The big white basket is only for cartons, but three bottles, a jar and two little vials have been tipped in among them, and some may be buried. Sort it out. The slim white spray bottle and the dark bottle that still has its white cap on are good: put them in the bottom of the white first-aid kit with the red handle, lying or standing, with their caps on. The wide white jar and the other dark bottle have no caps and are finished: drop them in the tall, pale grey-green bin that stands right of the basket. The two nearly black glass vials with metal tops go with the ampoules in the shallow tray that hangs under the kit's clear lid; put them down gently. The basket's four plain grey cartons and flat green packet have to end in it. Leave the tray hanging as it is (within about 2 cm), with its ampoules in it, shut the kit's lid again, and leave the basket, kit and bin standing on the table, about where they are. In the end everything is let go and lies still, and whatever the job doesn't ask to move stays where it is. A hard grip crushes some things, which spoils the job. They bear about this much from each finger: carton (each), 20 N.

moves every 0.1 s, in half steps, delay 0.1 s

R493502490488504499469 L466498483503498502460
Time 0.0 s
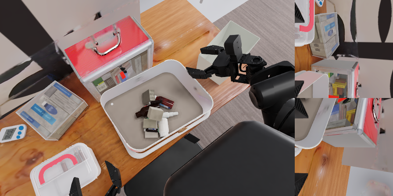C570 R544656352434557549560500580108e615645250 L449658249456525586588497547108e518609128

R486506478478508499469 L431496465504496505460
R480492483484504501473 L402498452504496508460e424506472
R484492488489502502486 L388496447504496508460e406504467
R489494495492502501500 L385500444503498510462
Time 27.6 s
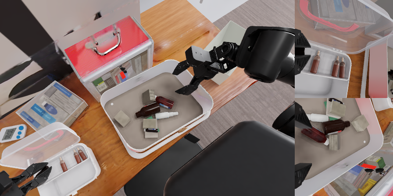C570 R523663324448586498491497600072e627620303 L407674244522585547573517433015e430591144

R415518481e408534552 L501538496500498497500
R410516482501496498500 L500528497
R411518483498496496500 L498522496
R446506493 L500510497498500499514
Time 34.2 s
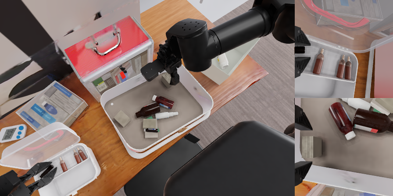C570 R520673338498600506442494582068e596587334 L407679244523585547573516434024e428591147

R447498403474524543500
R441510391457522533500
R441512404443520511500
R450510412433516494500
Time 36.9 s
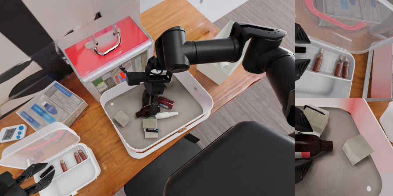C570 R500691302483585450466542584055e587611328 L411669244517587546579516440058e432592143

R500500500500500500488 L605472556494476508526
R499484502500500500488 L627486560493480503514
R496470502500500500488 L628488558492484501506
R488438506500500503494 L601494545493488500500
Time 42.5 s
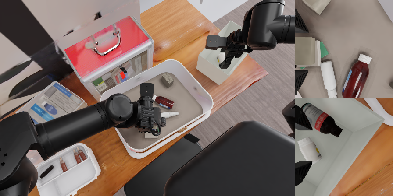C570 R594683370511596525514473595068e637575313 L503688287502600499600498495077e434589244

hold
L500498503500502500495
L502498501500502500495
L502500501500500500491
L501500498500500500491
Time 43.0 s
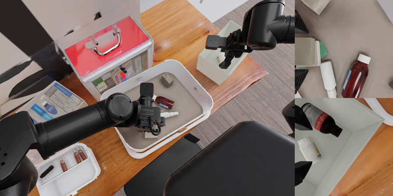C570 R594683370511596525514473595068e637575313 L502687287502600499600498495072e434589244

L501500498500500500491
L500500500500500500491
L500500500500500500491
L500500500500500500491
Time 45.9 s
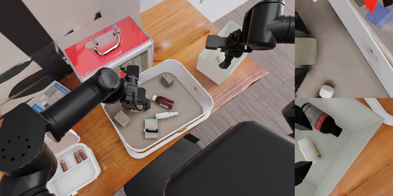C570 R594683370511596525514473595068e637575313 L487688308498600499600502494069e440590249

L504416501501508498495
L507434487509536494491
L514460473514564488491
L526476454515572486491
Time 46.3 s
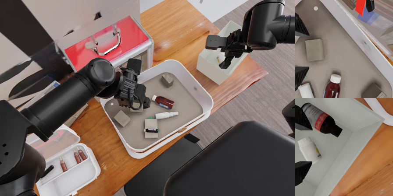C570 R594683370511596525514473595068e637575313 L488677304504600506593499463060e436587246

L531480453518570486491
L534484453514560488491
L532484459513550489491
L528488461511548491491e472474470
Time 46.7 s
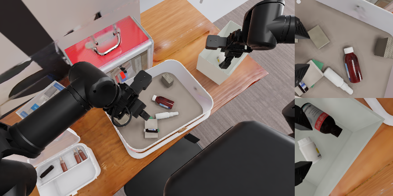C570 R594683370511596525514473595068e637575313 L493675297514598512572498431050e430588239

L526490457509548491491e474458471
L519490457509550494491
L520490455509550494494
L523490450506560492500
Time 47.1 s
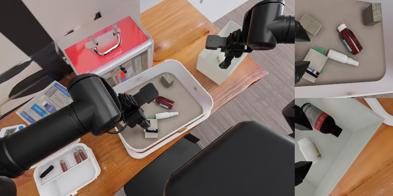C570 R594683370511596525514473595068e637575313 L499672289527596511537501407039e425582233

L523490448503570492500
L514492453500564493500
L509492464499554492500
L502498484498528496500
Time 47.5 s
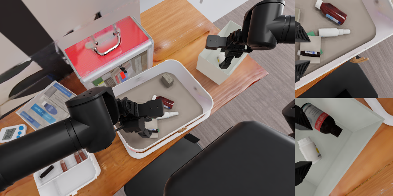C570 R594683370511596525514473595068e637575313 L502670281535594499495500400039e423577230

L498502496
hold
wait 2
L508534499500498500500
L514568498
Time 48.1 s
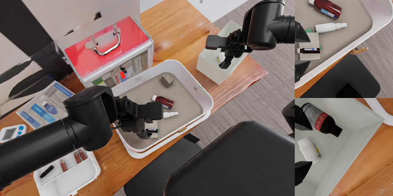C570 R594683370511596525514473595068e637575313 L503672281535594499494501400039e424578231

L516578492
L515568493
L512546497
L508530496
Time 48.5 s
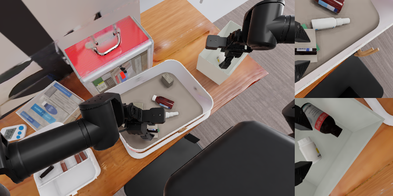C570 R594683370511596525514473595068e637575313 L506685280535594498495500400039e426585234

L504514501
L501506498
hold
hold
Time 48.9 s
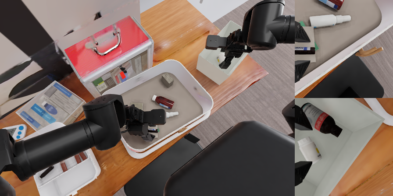C570 R594683370511596525514473595068e637575313 L506687280535594498495500400039e426586234

L500500500501500498494
L500500500501500498494
L500500500500500500488
L500500500500500500488
L500500500500500500488
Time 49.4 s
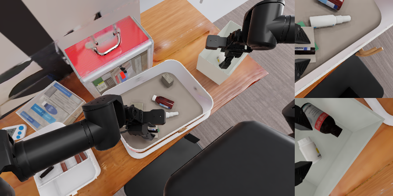C570 R594683370511596525514473595068e637575313 L506687280535594498495500400025e426586234

L500500500500500500488
L500500500500500500488
L500500500500500500489
L497484500500500500491
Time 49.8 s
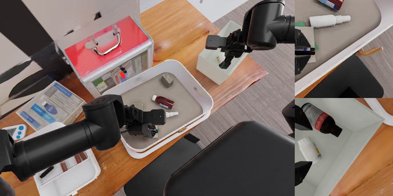C570 R594683370511596525514473595068e637575313 L506687280535594498495500400016e426586234

L496468499499500502494
L492438501502500501495
L490416503502500501504
L467418498508472506500
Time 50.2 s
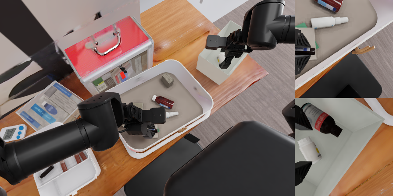C570 R594683370511596525514473595068e637575313 L505676279535594497495499400016e423581230

L447428491515446511500
L427452475515436513500
L417470472518432513500
L402484464515428511500
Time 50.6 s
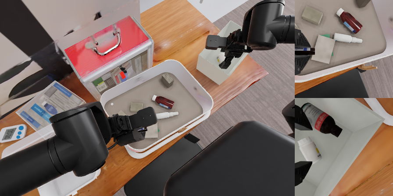C570 R594683370511596525514473595068e637575313 L487666275519595524548513413016e416579212

L395488464514426508500
L384492463510424507500
L378496457504424505500e493496384
L377498458502424501500e503494384
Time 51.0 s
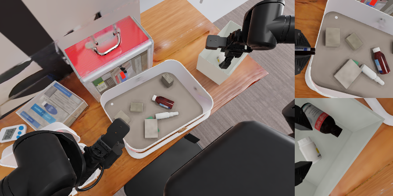C570 R594683370511596525514473595068e637575313 L463665266497594534586520452016e414583188

L373502458500424500500
L374504459501422496500
L379506460504422491500
L386512460510422490500
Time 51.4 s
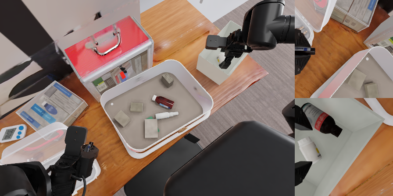C570 R594683370511596525514473595068e637575313 L440665259483594530598517500016e417584169

L395516461514422491500
L420520467516434494500
L440522474520444497500
L477516484511470498500
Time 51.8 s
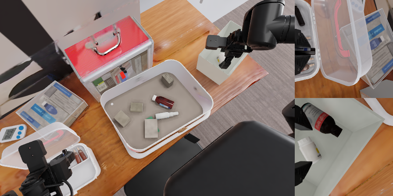C570 R594683370511596525514473595068e637575313 L421669252471590531586510551016e424586152

L499508492501492498500
hold
hold
hold
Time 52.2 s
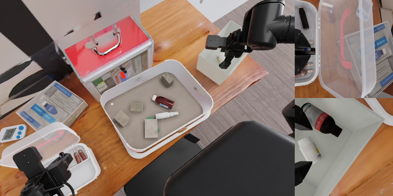C570 R594683370511596525514473595068e637575313 L421669252471591531585509552016e425586150

hold
L500520503498498486500
L500540503495498472500
L494542498496498482500
L494540495
L502532497
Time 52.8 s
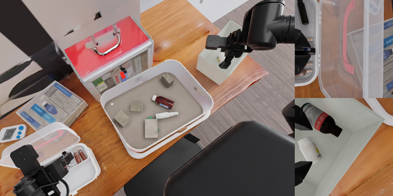C570 R594683370511596525514473595068e637575313 L420676254481593531585500553016e424587153

L507530490
L508522489497500498514
L501504498500500500509
L501500498500500500506
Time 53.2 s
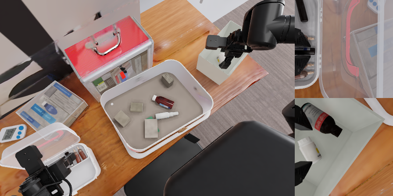C570 R594683370511596525514473595068e637575313 L421679252482594529585500553024e423587153

hold
hold
hold
L501486498
L501470498
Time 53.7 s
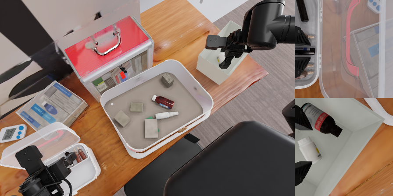C570 R594683370511596525514473595068e637575313 L421679252483594529585499553024e424587153

L515442511502498497524
L529426521503494492524
L559446552506490485518
L586472576510486480507
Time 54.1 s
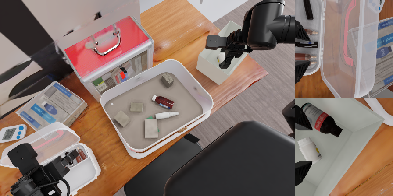C570 R594683370511596525514473595068e637575313 L428667257488595530581492558047e422586156

L602490581508486479500
L604498578505488479500
L604498578504490481500
L604500578502490480500
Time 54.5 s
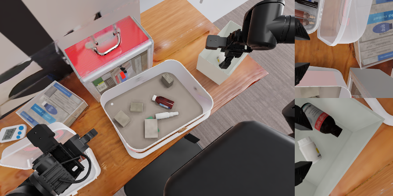C570 R594683370511596525514473595068e637575313 L451665276500594535571476566048e416587175

L606502576501490478500
L602500578500492480500
L600502580498492479500e501506629
L598504580495490479500e511510629
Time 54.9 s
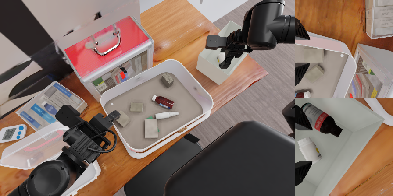C570 R594683370511596525514473595068e637575313 L471666291512593534562466571048e414590196

L595506581494488481500
L598508583495488479500
L598518580495488476500
L595528581493486475500
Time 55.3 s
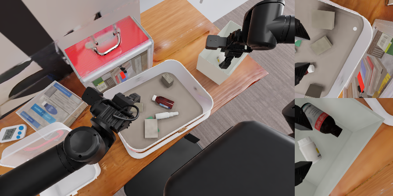C570 R594683370511596525514473595068e637575313 L494669309525592531548460578048e422598221

L579540569494486478500e556582560
L563546556495486479500e551590535
L536534526495492486500
L511510508
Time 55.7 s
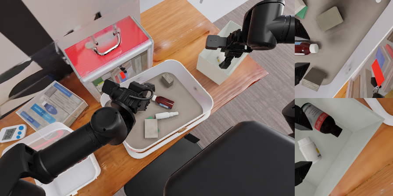C570 R594683370511596525514473595068e637575313 L504676318533589530538458582048e429608230

L499498504
hold
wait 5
L508532506
L516564512503498500500
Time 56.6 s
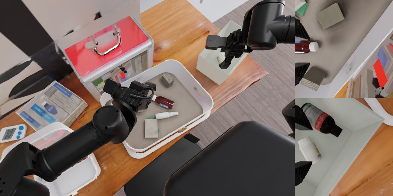C570 R594683370511596525514473595068e637575313 L505677319533589531538457582048e431611231

L517576507e530550502
L514570505e529546501
L511548505
L506532505
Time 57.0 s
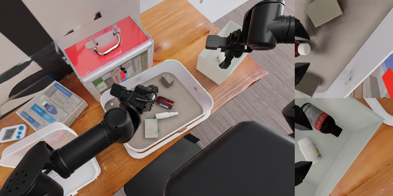C570 R594683370511596525514473595068e637575313 L508690321533589532537457582048e435617232

L502516501
L501506498
hold
hold
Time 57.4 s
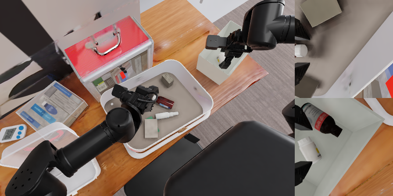C570 R594683370511596525514473595068e638574312 L508692321533589532537457582048e436618232

R498482499 L500502500500500500494
R498464496 L500500500500500500494
R481436496497498508494 L500500500500500500488
R463420493495496514494 L500500500500500500488
R425420498493492527488 L500500500500500500488
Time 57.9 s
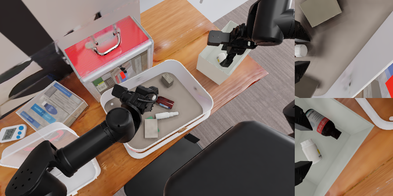C570 R590673368507597522514477596064e639569311 L508692321533589532537457582037e436618232

R393432494485490538488 L500500500500500500488e505512494
R389438494484490540488 L500500500500500500488e505514494
R387438495485490541490 L501502498498500499488
R389448477487490535494 L496486499500500500488
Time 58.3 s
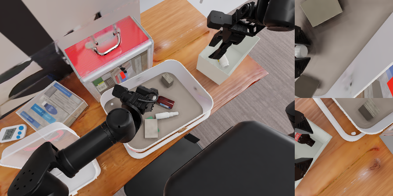C570 R566660365477597509510493599050e639567310 L509692321533589531537457582026e436619231

R389456462489490526500 L496474499502500501494
R396474432491486513500 L494444498503498500494
R403484415495486504500 L492422497501500498494
R415498402499486494500 L485400494506500505504
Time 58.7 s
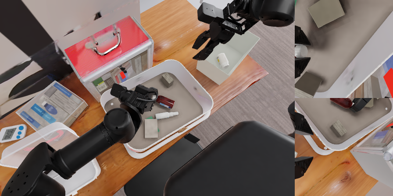C570 R545655350468595500502500600048e633578316 L507680319533589532537457582025e433615229

R428504399504488488500 L477390488513500509500e473474483
R439508410503488490500 L468386469518504516500e463468469
R445508426500490493500 L456386458524504522500
R460514439503494490500 L443400442523506526500
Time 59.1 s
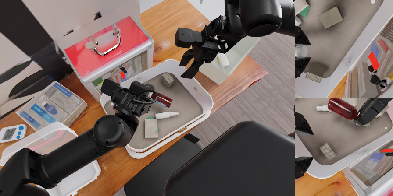C570 R535657334475597500496499600048e620591324 L500661314523588541543453577025e426609224

R464518440502494487500 L435418429522506528500
R462532426501492486500 L422440420518506530500
R459546414498490482500e409494533 L420456413514506532500
R461560403498490479500e395494530 L414468411514506532500e465450381
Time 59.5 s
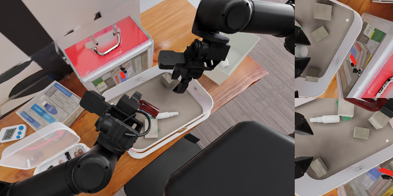C570 R525665316487599500491499600048e601591332 L482647296504585553558455568025e417597202

R462566402501490478500 L416476408514506532500e477454360
R469562409501490478500 L417484410513504529500
R473554421501492481500 L422494414512504528500
R485530459500496490500 L424498421511502525500
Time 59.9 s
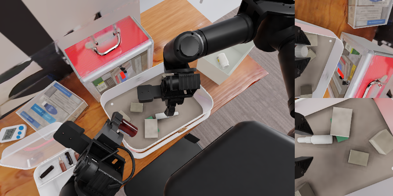C570 R519675300499600501486499599048e585593335 L466644281490578561569461561026e417591176

R499510487 L431502425508500523500
L433502429508500523500
Re500484503 L434504430508502523500
Re499484504 L431508428509500526500
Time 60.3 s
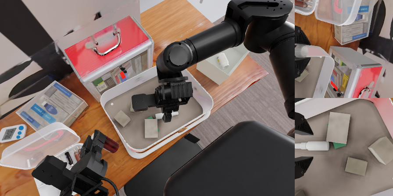C570 R519677298500600499485501599048e579593335 L453643267480570568576468556026e432585144

R500498503 L427510427509498526500
L424516418507498527500
L413520408507498532500e649456423
L409530400507496535500e637472446
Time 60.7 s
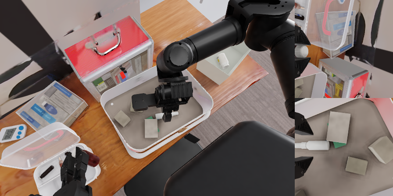C570 R519677299500600500485500599048e579592335 L436644250465555576584481552026e460578123

L403530398511496540500
L417536410510496537500
L427542420509494536500
L460526456505496521500
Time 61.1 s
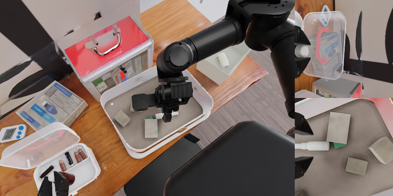C570 R519677299500600500485500599048e579591335 L422649236453538580586497551026e475578117

Re499488502 L484516478
Re499488502 L495496496
L495498496
L495500496
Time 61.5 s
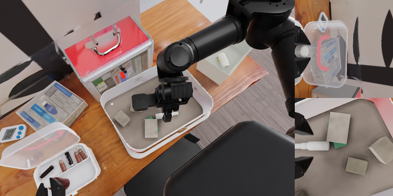C570 R519677299500600500485500599048e579590335 L420651234452537579585498552026e476581117

L496500495
L498500496
L497500498
hold
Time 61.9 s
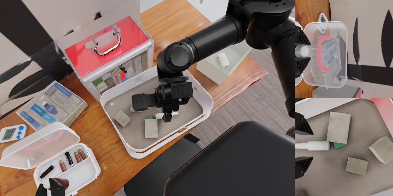C570 R519677299500600500485500599048e579591335 L420651233451537579585499553026e476581117

hold
hold
R502536501 L500524500
R502570501 L498548499498502499500
R506578495 L497566500
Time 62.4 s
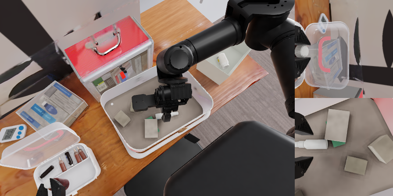C570 R518683300499600501485499599048e579594334 L420655233452538579585500552026e475584117

R505568494 L499572502
R504548495 L500570503
R504530495 L500566503
R501514498 L500560503
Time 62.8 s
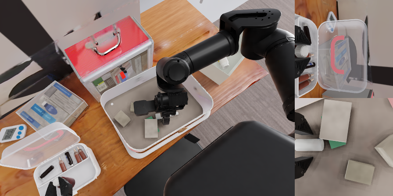C570 R519694299500600500484500599048e579600333 L419670233452538579585500552026e471594119

R500506500 L499556502
L500538503
L502524504
Re495488504 L502508504500502500515
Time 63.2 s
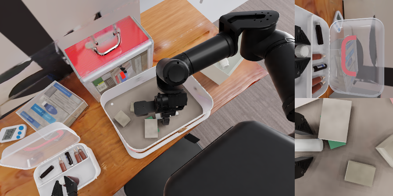C570 R519694299500600500485500599048e579601333 L419679233452538579585500552027e470601121

Re495488504 L500500503500502500515
L500498503500502500512e508504499
L502500501500500500505e510504500
hold
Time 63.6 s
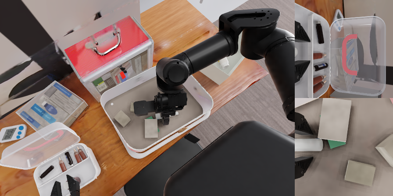C570 R519694299500600500485500599048e578600333 L419679233452538579586500552040e471602121

hold
hold
hold
hold
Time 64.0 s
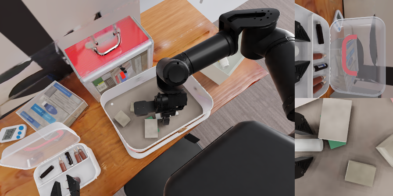C570 R519694299500600500485500599048e578600333 L419678233452538579586500552040e471602121

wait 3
R500498500500500500494
R500498500500500500494
R500500500500500500488
R501500498500500500488
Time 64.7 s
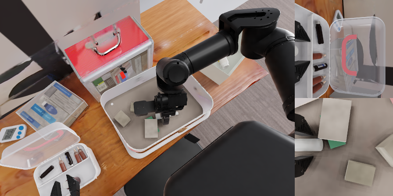C570 R519694299500600500485500599041e578599333 L419678233452538579586500552040e471602121

R501500498500500500488
R502500501500500500488
R502500501500500500488
R500500500500500500488
